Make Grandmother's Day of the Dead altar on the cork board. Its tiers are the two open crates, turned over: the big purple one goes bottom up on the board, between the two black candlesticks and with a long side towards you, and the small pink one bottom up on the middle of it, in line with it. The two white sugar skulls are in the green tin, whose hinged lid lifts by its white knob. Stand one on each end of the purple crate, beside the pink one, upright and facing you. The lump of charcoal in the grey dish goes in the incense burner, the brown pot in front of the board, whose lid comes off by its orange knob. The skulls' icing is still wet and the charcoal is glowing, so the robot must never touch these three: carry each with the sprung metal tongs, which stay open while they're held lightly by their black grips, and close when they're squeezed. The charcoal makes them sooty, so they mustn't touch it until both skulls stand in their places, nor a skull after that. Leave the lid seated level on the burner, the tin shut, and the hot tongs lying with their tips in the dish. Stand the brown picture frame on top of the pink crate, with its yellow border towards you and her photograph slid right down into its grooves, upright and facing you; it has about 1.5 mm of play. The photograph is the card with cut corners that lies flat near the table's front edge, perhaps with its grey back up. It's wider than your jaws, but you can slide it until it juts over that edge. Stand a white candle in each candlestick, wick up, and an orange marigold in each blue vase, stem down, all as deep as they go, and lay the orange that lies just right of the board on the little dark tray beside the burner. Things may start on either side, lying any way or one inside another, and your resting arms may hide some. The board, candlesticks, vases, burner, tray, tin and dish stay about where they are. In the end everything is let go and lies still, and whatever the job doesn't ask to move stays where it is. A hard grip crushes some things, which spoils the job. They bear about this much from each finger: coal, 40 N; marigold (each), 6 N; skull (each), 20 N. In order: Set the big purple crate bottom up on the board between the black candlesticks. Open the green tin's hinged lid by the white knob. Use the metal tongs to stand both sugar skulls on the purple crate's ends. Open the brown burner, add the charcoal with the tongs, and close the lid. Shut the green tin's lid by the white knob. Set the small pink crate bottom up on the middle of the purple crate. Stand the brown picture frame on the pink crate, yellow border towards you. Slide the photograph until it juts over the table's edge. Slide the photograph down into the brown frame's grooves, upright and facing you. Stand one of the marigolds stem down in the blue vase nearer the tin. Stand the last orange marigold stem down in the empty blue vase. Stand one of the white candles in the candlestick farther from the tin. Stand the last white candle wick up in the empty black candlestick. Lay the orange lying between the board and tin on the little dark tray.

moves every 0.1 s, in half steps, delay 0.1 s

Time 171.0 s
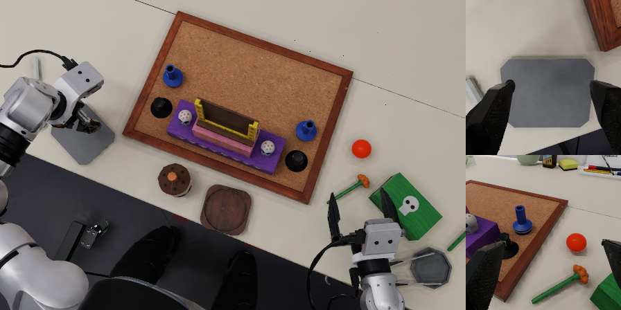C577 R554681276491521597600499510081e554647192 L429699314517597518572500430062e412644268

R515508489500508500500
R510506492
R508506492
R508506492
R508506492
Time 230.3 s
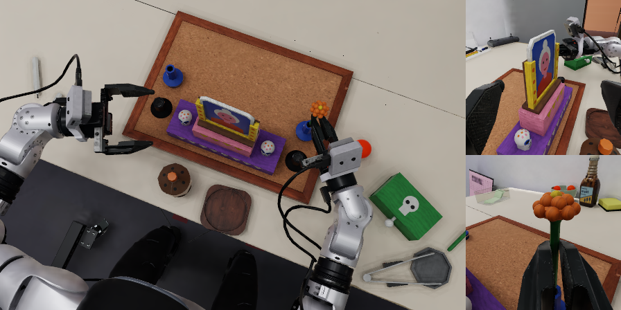C577 R537680311468499595595500532007e534679223 L468663303600500507507499400081e406657256

R501506497
R500510496504500500500
R499512498
R499512503
R501512502
R501512502
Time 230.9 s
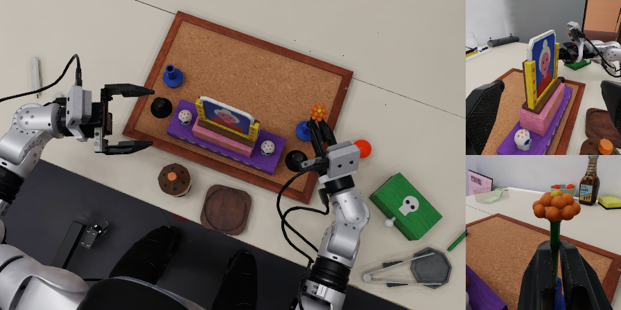C577 R537683311469498595595500531007e533680223 L468663303600500507507499400081e406657256

R499514503
R501516502
R501514502
R501512502
R501510502
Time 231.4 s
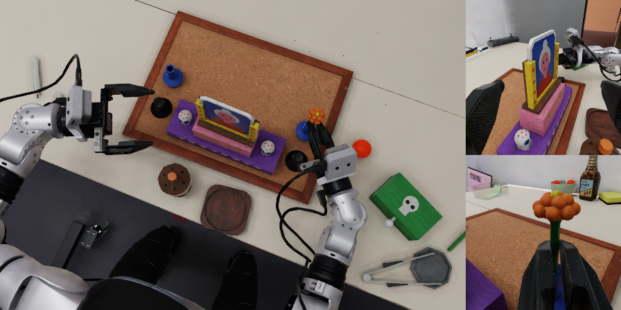C577 R537688310469498595595500531007e532680224 L468663303600500507507499400081e406657256

R501510502
R501510502
R501508502
R501506502
R501506502
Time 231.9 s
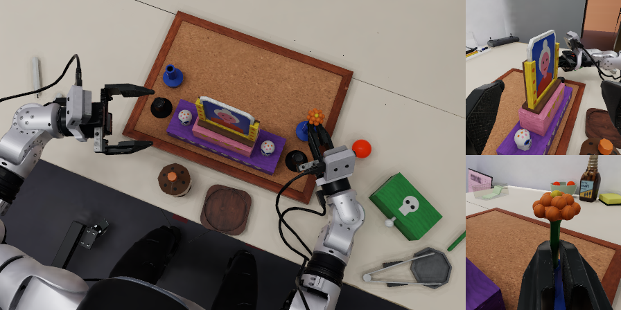C577 R537689311468496595595499532007e531680226 L468663303600500507507499400081e406657256

R500506500
R500506500
R500506500
R500506500
R500506500
R500506500
R500504500
R500504500
R499504498
hold
R500502500498500501540
R501502497498500501540
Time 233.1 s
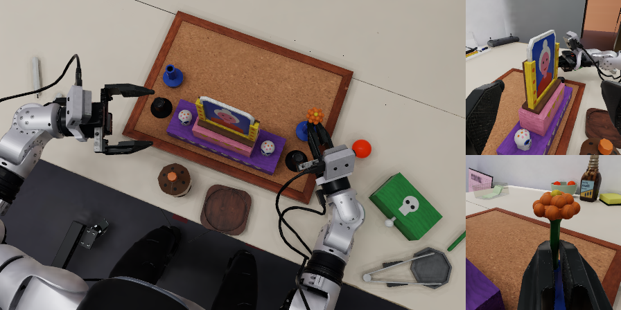C577 R537690311468498595595500532013e531680226 L468663303600500507507499400081e406657256

R500490500504500500540
R499484503506500500540
R499486503506500500529
R499488503504500498514
R499492503
